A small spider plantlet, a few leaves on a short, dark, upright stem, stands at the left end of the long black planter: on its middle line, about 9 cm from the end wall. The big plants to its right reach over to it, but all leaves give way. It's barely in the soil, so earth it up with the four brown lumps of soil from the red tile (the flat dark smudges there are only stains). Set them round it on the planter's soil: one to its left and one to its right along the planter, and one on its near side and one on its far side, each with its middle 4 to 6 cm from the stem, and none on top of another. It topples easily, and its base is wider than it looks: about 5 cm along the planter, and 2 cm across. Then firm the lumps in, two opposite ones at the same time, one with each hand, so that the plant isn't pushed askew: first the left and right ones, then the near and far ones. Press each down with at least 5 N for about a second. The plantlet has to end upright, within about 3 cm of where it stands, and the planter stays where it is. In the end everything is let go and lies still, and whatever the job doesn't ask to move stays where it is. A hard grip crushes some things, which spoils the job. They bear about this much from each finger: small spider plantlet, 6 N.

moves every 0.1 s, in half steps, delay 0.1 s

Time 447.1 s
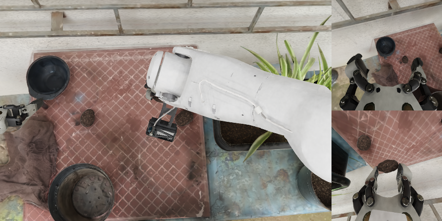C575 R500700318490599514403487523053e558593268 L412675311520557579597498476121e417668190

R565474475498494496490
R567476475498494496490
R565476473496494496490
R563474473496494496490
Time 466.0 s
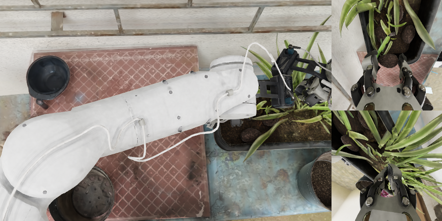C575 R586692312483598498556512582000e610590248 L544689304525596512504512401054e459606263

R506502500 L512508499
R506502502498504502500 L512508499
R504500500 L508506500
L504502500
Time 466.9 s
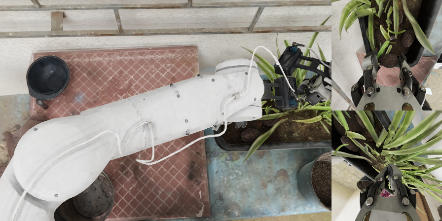C575 R587692312482598497558513580000e610590248 L546691304525596513505512401054e462607262

hold
hold
L502528498
L502556498
L498564496
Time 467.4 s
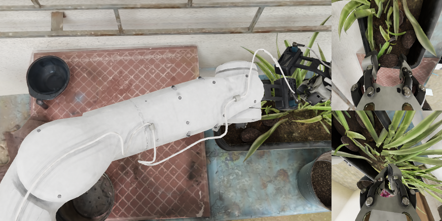C575 R587692312482598497558513580000e610590248 L546696304525596514505513401054e463610262

L496558498
L498546500e505540490
L498536500e503536490
L500524494
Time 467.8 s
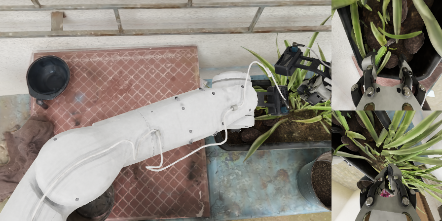C575 R587692312482598497558513580000e610590248 L546705304525596514505513401054e465616260

L500518496
L500510500500500500514
L498506500500500500513
L498502502500500500510
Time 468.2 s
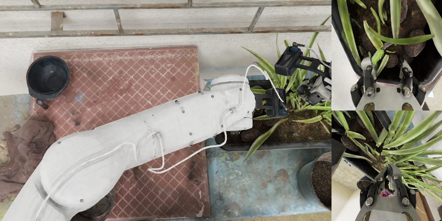C575 R587692312482598497558513580000e610590248 L546707303525596514505513401064e465618259

hold
hold
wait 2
L498470500
L500440500
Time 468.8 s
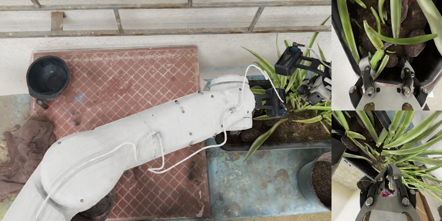C575 R587692312482598497558513580000e610590248 L546706303525596513505512401066e465617259

L502450504
L502452502502506500500e484488509
L498442500502512502500e478484509
L502454500506522500488
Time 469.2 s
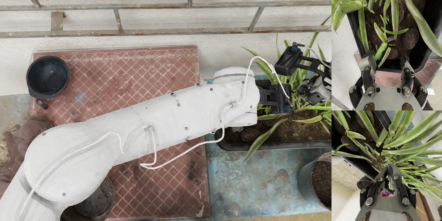C575 R587692312482598497558513580000e610590248 L545695303525596513500513401066e462613261

L500476500512532503488
L496492498512534505484
L498494500512534505490
L494496502512534505485
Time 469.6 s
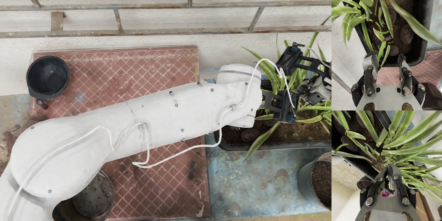C575 R587692312482598497558513580000e610590248 L545692303526595515476522405046e459610263

L496496500512534505490
R492504494 L494498500512534507486e490502503
R482506491 L496500498512534507490e490504503
R471510487 L500502494510532503485
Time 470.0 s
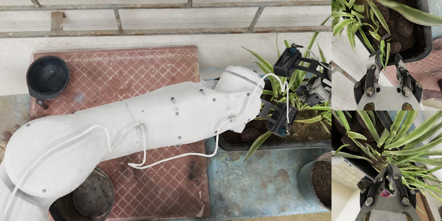C575 R585693310482598497558514580000e611590248 L544691303525595518452529417029e458608263

R465510484 L498502496510534505490
R461512480 L494500500512534507486
R459510482 L494502500512532507490
R459512482 L496508498512532507490
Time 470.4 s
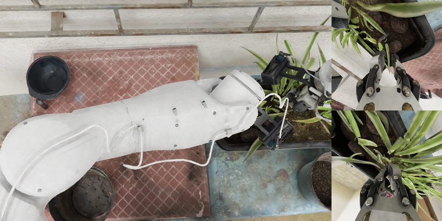C575 R578695306482598497559514580000e610590248 L543692303526595520431532435011e457607264

R459512482 L496512500512532507495
R473508489e502510500 L496508498506520504500
R488512495e502514502 L498516496502506502496
R494514498 L500524498e512498497
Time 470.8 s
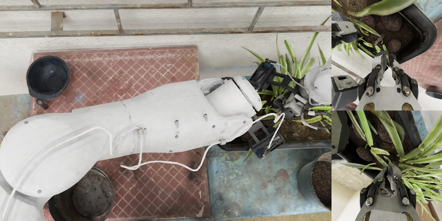C575 R572697304482598497558513580000e610591248 L542695303526594522422533448000e458606264

R496514498 L500528498e516500495
R496512498 L500520502
R494510500 L500516504
R494508500 L502514500
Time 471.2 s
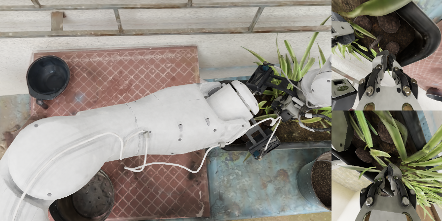C575 R572700303481598497558514580000e610592249 L542699303525594522421533448000e459606263

R496506500 L502514500500502500500
R496506500 L502512500
R496508500 L502512500
R496506500 L502510500
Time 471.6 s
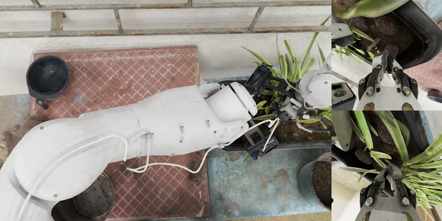C575 R571701303481598497558514580000e610593249 L542702303525594521421533448000e460608263

R498504502 L502506498
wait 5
R500502502 L502502500
R500504500 L500504500
R500506500 L500506500
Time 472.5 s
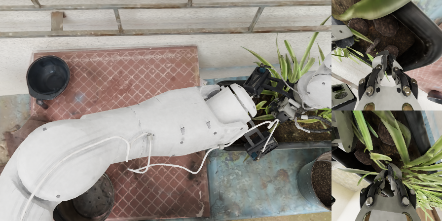C575 R571701303482598497558513580000e609593250 L542703303526594521421533449000e460609263

R500506500 L500506502
R500500500 L500500500
L500500500
hold
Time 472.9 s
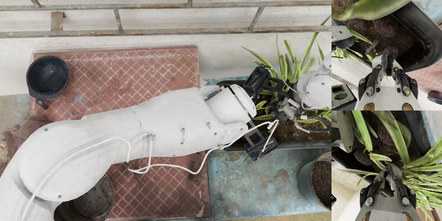C575 R571702303482598497558513580000e609593250 L543703303526594522421533449000e461609262

R500496498
R502496498
R502496498
hold
R502504498 L500506500
R502508498 L500510500
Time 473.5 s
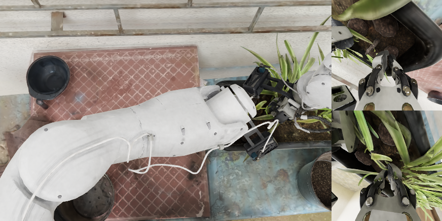C575 R571701303482598497558513580000e609593250 L543704303526594521421533448000e461609262

R502508498 L500508500
R502504498 L498508498
R502504498 L498508498
R502504496 L498508498
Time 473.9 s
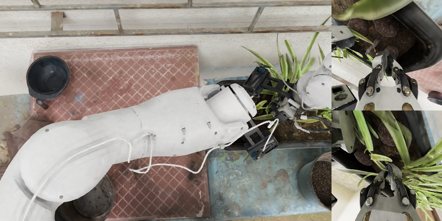C575 R571702304481598497558513580000e609593250 L543704303526594522421534448000e460609263

R502504496 L498508496
R502504496 L498508496
R502504496 L498508496
R502504496 L498508496
R502504496 L498508496
R502504496 L498508496
R502504496 L498508496
R502504496 L498508496
R502504496 L498508496
R502504496 L498508496
R502504496 L498508496
R502504496 L498508496
R500486502500496498500 L497490490496494498500
R500468506500492496500 L497472482494488496500
R495472522500482494500 L503474474489480491500
R488486537500476492500 L507484472485474487500
R486498539497474490500 L508496468483472489500
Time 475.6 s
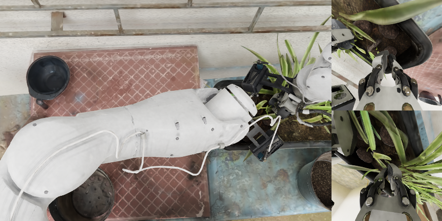C575 R570697308486599495549511586000e605592253 L543700298529594518432533435000e457609263

R482502533497474490500 L514496469483472489500
R475502527497474490500 L520496469483472487500
R471500524498472492500e459516528 L521496475483470489500
R469500518496472492500e461518524 L525496479483472489500
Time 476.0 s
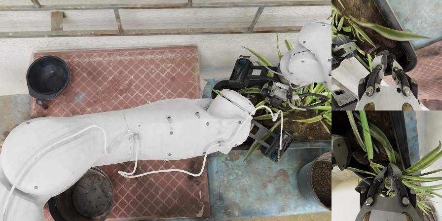C575 R565697314494599491531510594000e596593259 L547699293533594513451529418000e455613263

R465500512496474492500 L529496482483472489500e504536492
R462500504496474492500 L529496486484472491500e509538489
R468500500496476492500 L531496488482474491500
R480502499496484494500 L522496495488482493500
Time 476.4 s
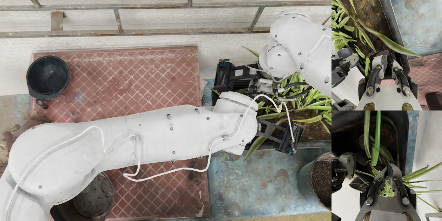C575 R558697315502599488514512598000e589595263 L553698289537592509470521407000e456618262

R490508499498490498500 L512506499494490496500
R494514498498494498500 L508512500496492498500
R494514496 L508512500496494498500
R494514496498496500500 L506510500496496498500
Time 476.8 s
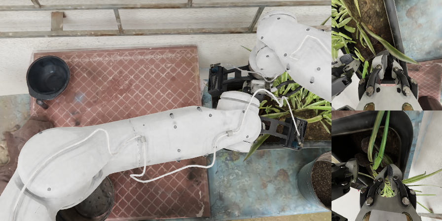C575 R556699315504599486509513599000e585596265 L555700290539592508477518404000e458621261

R496512498498496500500 L506510500496496498500
R496512498500496498500 L508510498498496498500
R496512498500496498500 L508510498498494498500
R496508496 L504506500
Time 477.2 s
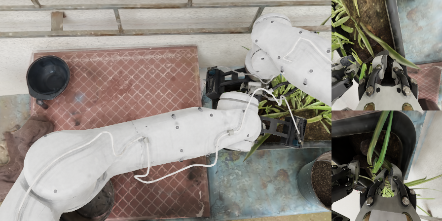C575 R556701315505599486507513599000e584598266 L556702290539592507480516403000e459622260

R498504498
Re506508500 Le500512496
Le500512496
hold
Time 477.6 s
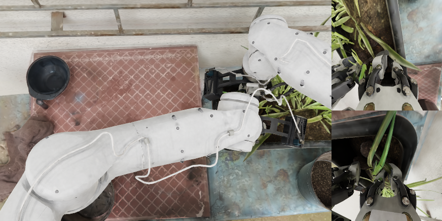C575 R555702315505599486506514599000e584599266 L556702290539592507481516403000e460623259

hold
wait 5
R500504500
R500506500
R500508500
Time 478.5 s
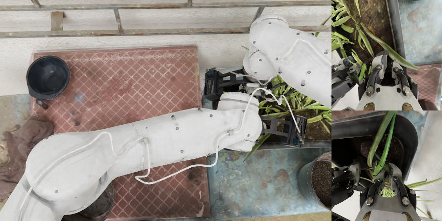C575 R555702315505599486507514599000e584599266 L557702290540592507481516403000e460624259

R500500500
hold
R500498500
hold
R500504500 L500504498
R500508500 L500508498
R500508500 L500508498
R500506498 L500506498
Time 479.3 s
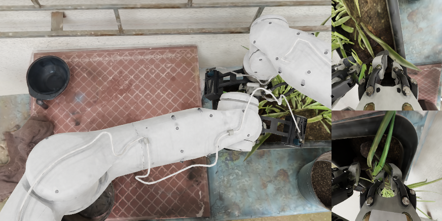C575 R555702315505599486507514599000e584599266 L557702290540591507481516403000e459623260

R498506498 L498506496
R498506498 L498506496
R498506498 L498506496
R498506498 L498506496
R498506498 L498506496
R498506498 L498506496
R498506498 L498506496
R498506498 L498506496
R498506498 L498506496
R498506498 L498506496
R498506498 L498506496
R498506498 L498506496
R498506498 L498506496
R498506498 L498506496
R498476500 L494474496
R498446504 L488442497
R512420505502500502514 L480412497500502500514
R526412503502500502510 L474402491502502500512
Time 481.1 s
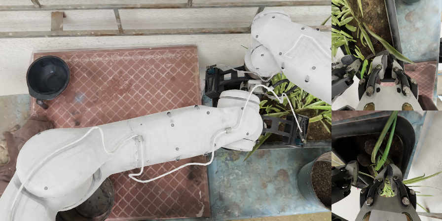C575 R556694315505599485506514599003e587595264 L554693288539592506481514403003e455621261

R544434494502500500527 L471420483502500498530
R553460487502500500520e557488471 L471440475502500498522e452494508
R537484488500500500511e541504482 L481470485502502500512e474506501
R525490489500500502522 L487474485500502498523
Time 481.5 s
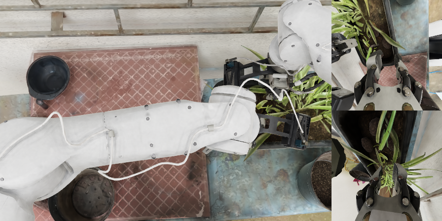C575 R565684314505599486507514599029e595590259 L549681285540592507481516403032e447616264

R529490484500498500521 L481474481500500500522
R537488488500500500512 L481474485500500500513
R522492493 L489484491
R518494495500500500520 L492488496502500500516
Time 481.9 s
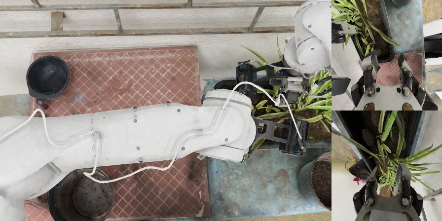C575 R571683311504599485506514599049e600589256 L546677281540592506480515403054e443616264

R518492495500500500520 L492488494502500500516
R520492495502500498512 L492486494500500500510
R516494495 L494488496
R512496495 L494490498
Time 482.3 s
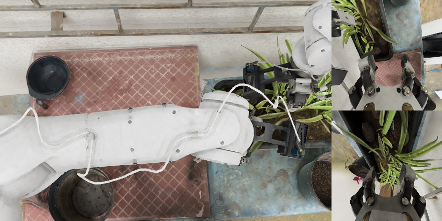C575 R574682310505599486506514599069e602589254 L544675280539592506481515403069e441615265

R512496497 L494492498
R512494495 L494492498
R512494495 L496492498
R510496497 L496492498
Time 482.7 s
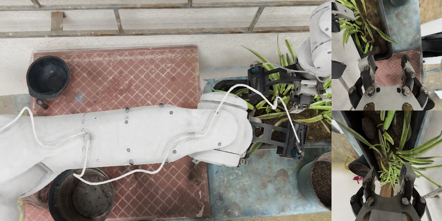C575 R576681309505599486506514599069e604588253 L544674279539592506481515403069e440615265

R506498500 L496494500
L498496502
hold
hold
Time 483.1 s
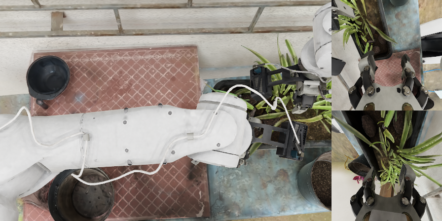C575 R577681309505599486506514599069e604588253 L543674279540592506481515403069e440615265

hold
hold
hold
hold
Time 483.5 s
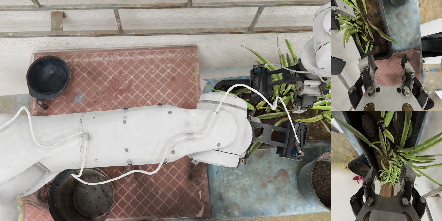C575 R577681309505599486506514599069e604588253 L543673279539592507481515403069e440615265

hold
hold
hold
hold
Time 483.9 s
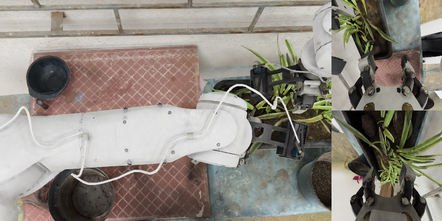C575 R577681309505599486506514599069e604588253 L543673279539592507481515403069e440615265

hold
hold
hold
